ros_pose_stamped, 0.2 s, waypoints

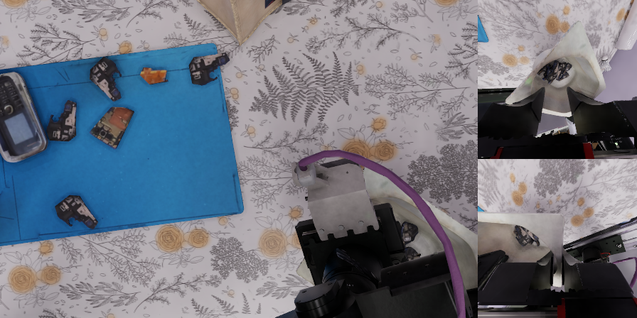R 131 -272 129, 40 1 -92, -55 -80 -25, 12. L 186 -155 160, 31 -24 -92, 24 -92 32, 48. Camera 307 1 849, -1 -1 -100, 0 -100 1
right_pose: {position: {x: 0.1314, y: -0.2716, z: 0.1295}, orientation: {x: -0.929, y: 0.309, z: -0.194, w: 0.068}}
right_gripper: {position: 0.0115}
left_pose: {position: {x: 0.1863, y: -0.1550, z: 0.1597}, orientation: {x: 0.969, y: 0.144, z: 0.138, w: 0.145}}
left_gripper: {position: 0.0485}

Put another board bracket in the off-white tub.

right_pose: {position: {x: 0.1339, y: -0.2706, z: 0.1312}, orientation: {x: -0.926, y: 0.314, z: -0.198, w: 0.073}}
right_gripper: {position: 0.0000}
left_pose: {position: {x: 0.2003, y: -0.0960, z: 0.2267}, orientation: {x: 0.943, y: 0.193, z: 0.174, w: 0.207}}
left_gripper: {position: 0.0492}
